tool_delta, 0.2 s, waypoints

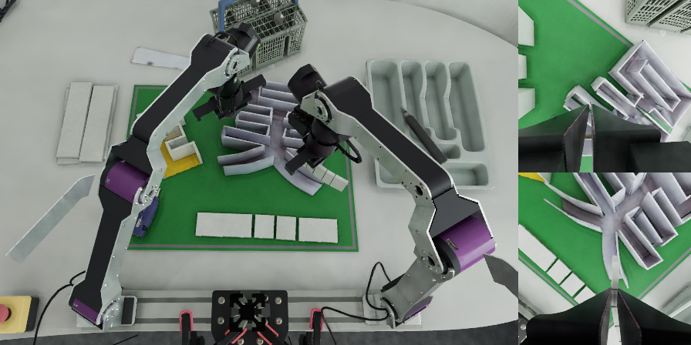R 127 711 296, -1 100 0, 77 0 64, 7. L -53 745 426, 7 99 12, 87 -12 48, 0. Camera 861, 1 94 35, 100 -1 0

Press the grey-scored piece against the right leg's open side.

R516485505500499498493 L506523515500500500500
